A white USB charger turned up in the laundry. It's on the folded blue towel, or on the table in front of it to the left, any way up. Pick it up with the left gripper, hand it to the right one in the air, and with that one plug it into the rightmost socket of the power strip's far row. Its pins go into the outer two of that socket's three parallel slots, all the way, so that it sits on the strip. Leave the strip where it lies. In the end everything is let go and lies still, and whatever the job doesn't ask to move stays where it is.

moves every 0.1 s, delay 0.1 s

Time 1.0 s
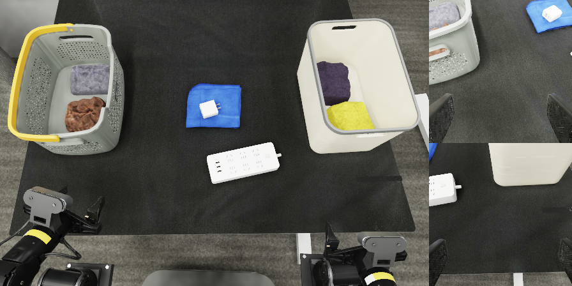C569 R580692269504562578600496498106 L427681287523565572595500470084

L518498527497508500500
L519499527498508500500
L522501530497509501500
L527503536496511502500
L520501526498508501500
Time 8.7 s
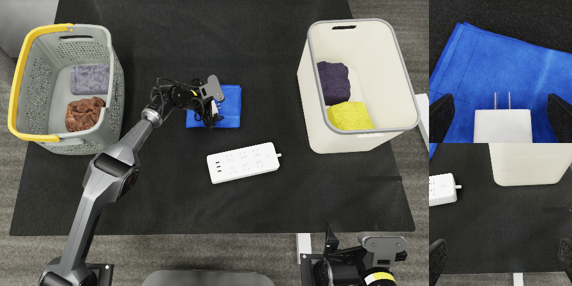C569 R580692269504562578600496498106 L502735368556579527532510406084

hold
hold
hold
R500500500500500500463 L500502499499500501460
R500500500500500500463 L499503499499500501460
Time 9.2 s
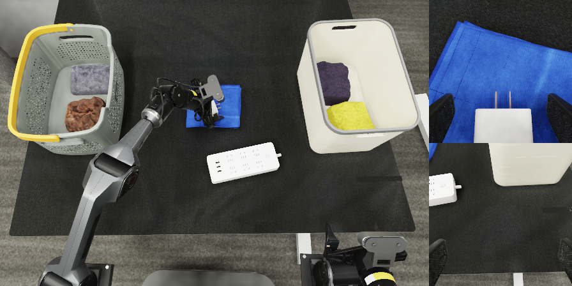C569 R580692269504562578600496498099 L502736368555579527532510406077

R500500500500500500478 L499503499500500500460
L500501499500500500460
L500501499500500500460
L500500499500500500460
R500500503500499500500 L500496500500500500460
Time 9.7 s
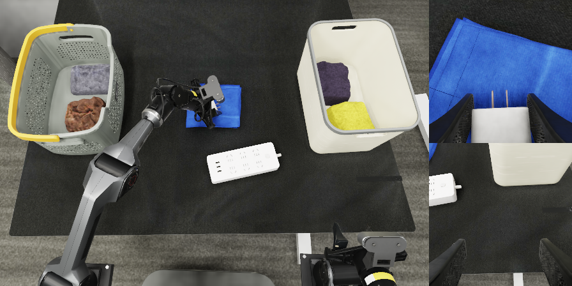C569 R580692269504562578600496498069 L502736368555579527532509406047

R499500506499498501500 L500491499
R497499513498496502500 L500482498499499500490
R496498520497495502500 L501474496497497499490
R493498528496494501500 L501470493494493498490
R489499533495492501500 L502468491492490497490
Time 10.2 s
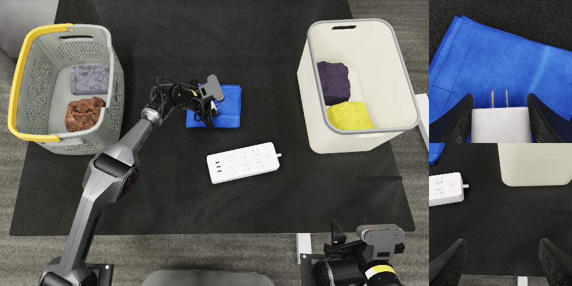C569 R578692273498565576600498504069 L501734367554581525534506406047

R482501536495490500500 L503474488490487497490
R477502537495489499500 L502482485487485497490
R483501527497493499500 L501490487490488498490
R480501524497493498500 L500492486489488498490
R475502525497492497500 L499491485488486498490
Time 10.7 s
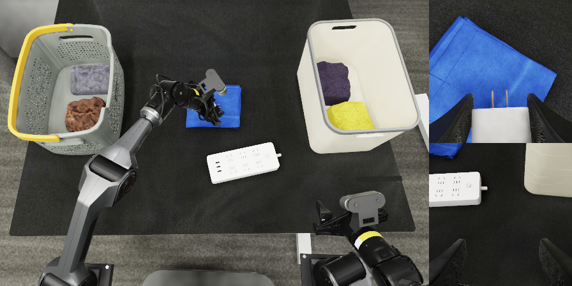C569 R571694284487572569598500518069 L503727362552582522550492414047

R479499521498494497500 L499491489490489498490
R475497522500494496500 L500490487490488498490
R471497523500494494500 L500490485488487497490
R477497519500496495500 L500491487491489498490
R474497519501495495500 L501490486490488498490
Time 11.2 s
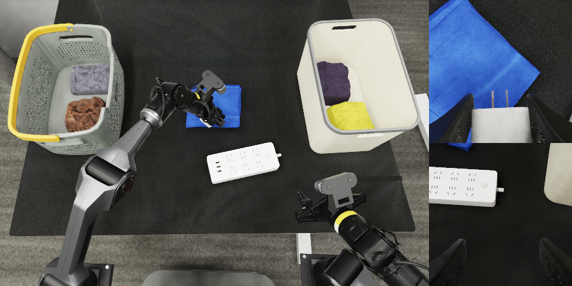C569 R560696292485577562596496529069 L502725357550585518564478427047

R468497520501494494500 L501490484488486497490
R473497516502495495500 L500491488490489498490
R470496517503496494500 L500491487490488498490
R466497518504496493500 L500490484488487497490
R473497515504497494500 L500491487491489498490
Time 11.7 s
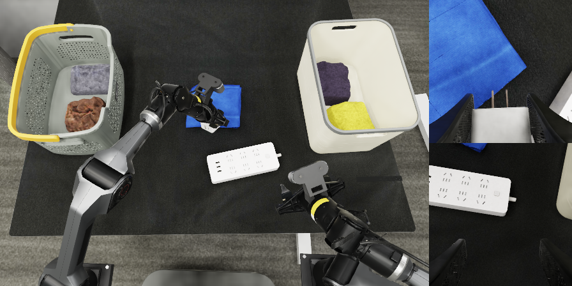C569 R550697297487578561593487536069 L503724351549586514575467443047

R472497515505497493500 L500490486490488498490
R467498516506497492500 L501490483488486497490
R473497513505498494500 L501491486490489497490
R472497514507499493500 L501491485489488497490
R468498515509499492500 L502490484488487497490
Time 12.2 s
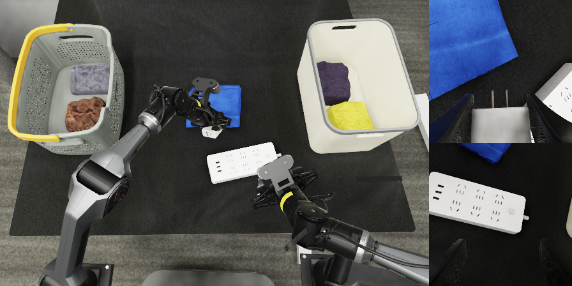C569 R537698302491577563588477540069 L503722346549587511583458463047

R474497513508500494500 L502491486490489497490
R472497514509500494500 L502490485489488497490
R468498515511500493500 L502490483488487497490
R474498513509500494500 L502491486490489497490
R472498514511501495500 L502490484489488497490
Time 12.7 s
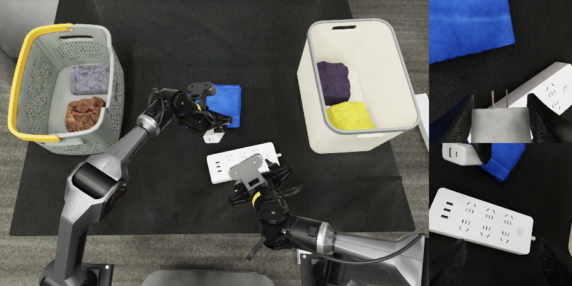C569 R524699306497571571585464539069 L503720341549587506587452485047

R470498515512501494500 L502490484488487497490
R474498513511501495500 L502491486489489497490
R476498512510500496500 L503491486490489497490
R479499511509500497500 L502492486490490497490
R480499510509501497500 L502492487491490497490
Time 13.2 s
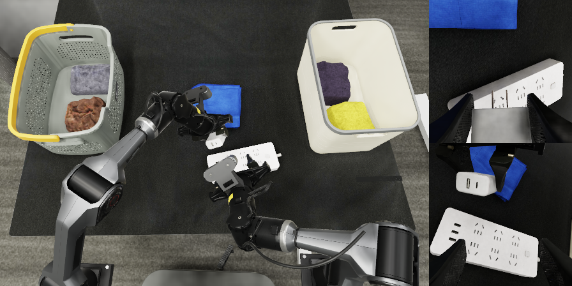C569 R514701310501563578582455535069 L503718336550586502586450506047

R484498508508501498500 L502492490492492498490
R487497507507501498500 L502492491493493498490
R490497507507500498500 L502492491494494498490
R490497506506500498500 L502492491495495498490
R491497506506500499500 L502493491495495498490
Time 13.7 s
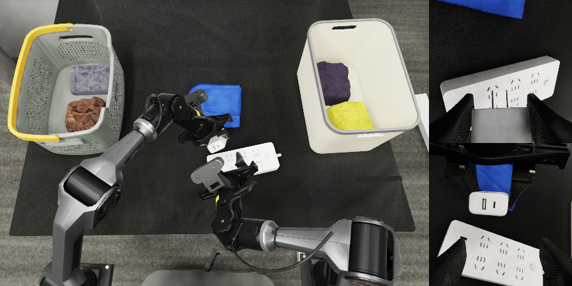C569 R508703312502557582580450533069 L504717333551586500584450520047

R491496506506501499500 L502494493495495498490
R492496506506501499500 L502494493496495498490
R493496505505501499500 L502494493496496498490
R495496504504501499500 L502494495497497499490
R497495504504500500500 L502494498
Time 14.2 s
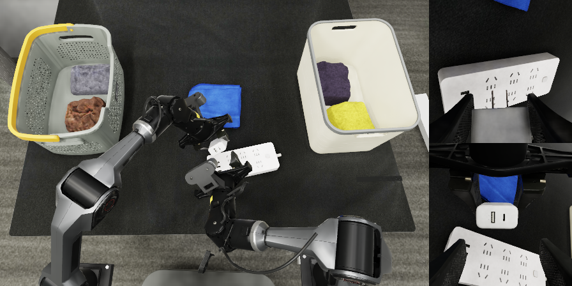C569 R505704313503554584579447531069 L504716330552585498582451529047

R498495503503500500500 L502494498
R499495503503501500500 L501494499
R499496503 L501494499
R499496503 L501494500
R499496502 L501495500
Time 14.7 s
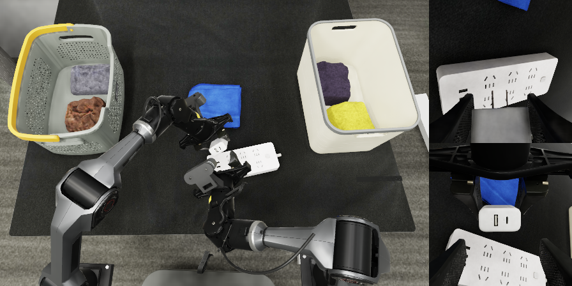C569 R504703314503553585579447530069 L504716330552585498582451530047

R499497501 L501497500
R500498501 L501497500
L501498501
hold
hold
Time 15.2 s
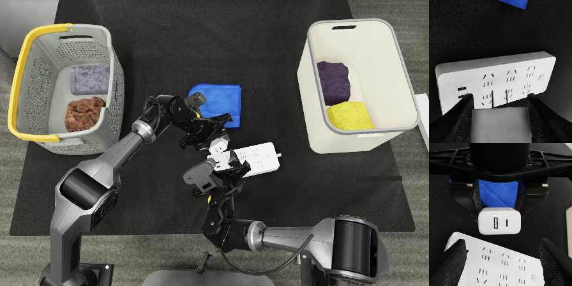C569 R504702314504551586579446529069 L504715330553585498581450530047

hold
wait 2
R497502509498497503500
R495504516496496505500
R495504515496496506500
R496504514497496504500
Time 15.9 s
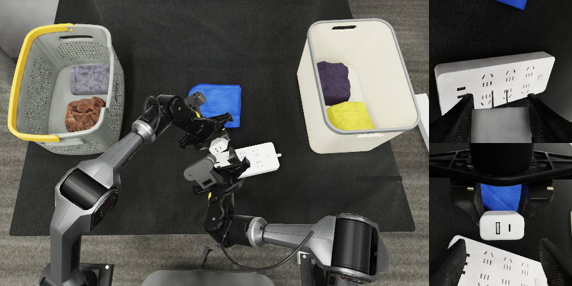C569 R504704317501553585580449531069 L504715330553585498581450530047

R496503512498497502500
R496503511
R497503510
R497505508
R497506508
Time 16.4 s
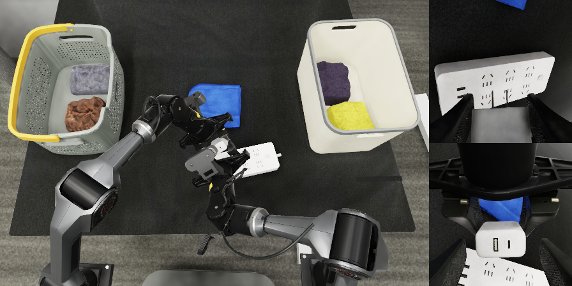C569 R503705322499554584581452533069 L504715330553585498581450530047

R497506508
R497506508
R497505505
R497503503
R498502501
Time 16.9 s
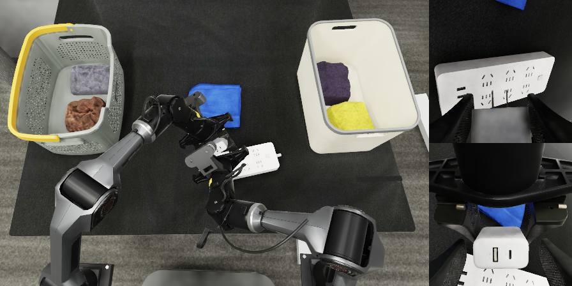C569 R503707324499554584580451533069 L504715330553585498581450530047

R498502501
R498502500
R498502500
R499502500
hold
hold
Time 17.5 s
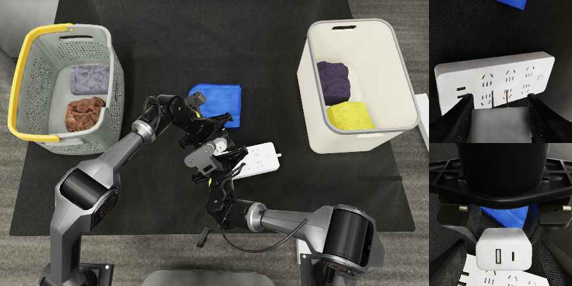C569 R502707325497555583581452534069 L504715330553585498581450530047

hold
hold
R500500500500500500460
R500500500500500500460
R500500500500500500460
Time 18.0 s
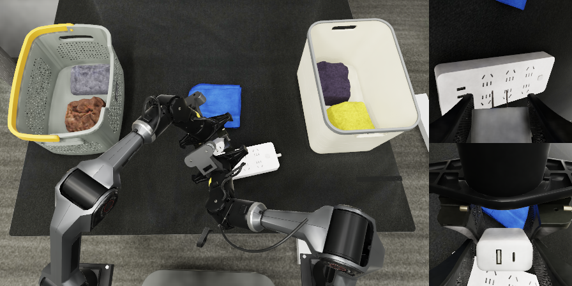C569 R502707325497555583581452534051 L504715330553585498581450530047

R500500500500500500460
R500500500500500500460
R500500500500500500460
hold
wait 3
L500500499500500499527
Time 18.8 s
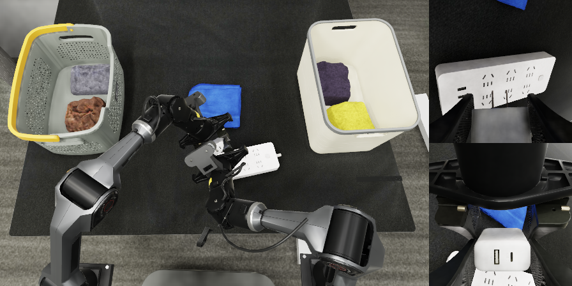C569 R502707325497555583581452534047 L504715330553585498581450530047

L500500500500500499527
L500500499500500500522
L498501500501501501505
L498501500
L498501500
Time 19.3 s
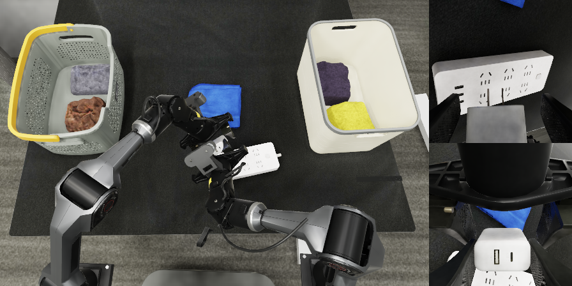C569 R502707325497555583581452535047 L505714330554584498581450531073

L498502500
L496498500
L494494500
R501498497 L487484500
R502496494499501500490 L480476500
R507495492496503501490 L471474498504501502500
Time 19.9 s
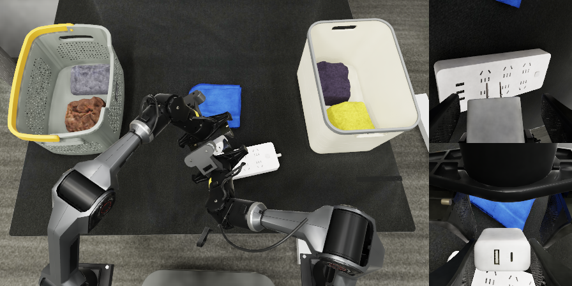C569 R502707325497555583581452535047 L503711330553585498581449529073

R511493489492504502490 L464475498507501504500
R510493491494503502490 L473486499506501504500
R513495495490505503490 L471490499509501505500
R517498499486507504490 L465493497512502506500
R514498500488505504490 L471494499510501504500
